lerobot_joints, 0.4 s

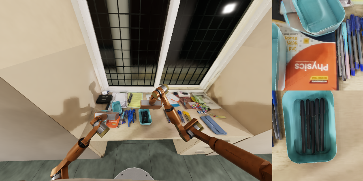R joints 154 -95 -106 -92 9 121 37, 588 -110 180, 35 1 -94, 2 -100 0, 83. L joints 61 105 -56 -113 29 99 -39, 554 212 147, 67 0 -74, -3 -100 -3, 84. Base. Camera 161 -3 737, 78 1 -63, 2 -100 1
{"right_j1.pos": 154.0, "right_j2.pos": -95.3, "right_j3.pos": -105.7, "right_j4.pos": -92.5, "right_j5.pos": 8.8, "right_j6.pos": 121.2, "right_j7.pos": 37.3, "right_grip.pos": 99, "left_j1.pos": 60.8, "left_j2.pos": 105.4, "left_j3.pos": -55.6, "left_j4.pos": -112.7, "left_j5.pos": 28.6, "left_j6.pos": 98.8, "left_j7.pos": -38.5, "left_grip.pos": 100, "forward.pos": 0.0, "left.pos": 0.0, "turn_left.pos": 0.0}

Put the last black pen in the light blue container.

{"done": true}
